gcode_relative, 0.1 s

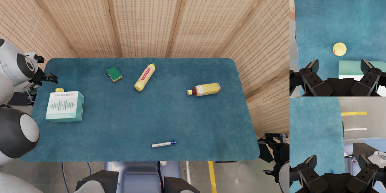R 264 -426 344, 0 -2 -100, -100 -1 0, 85. L 562 596 125, -1 0 -100, 17 -99 0, 85. Camera 242 -3 881, 36 3 -93, 9 -100 1

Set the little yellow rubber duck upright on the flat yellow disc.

T2 G91 G1 X0.0 Y0.0 Z0.0 A0.0 B0.0 C0.0 S84.9
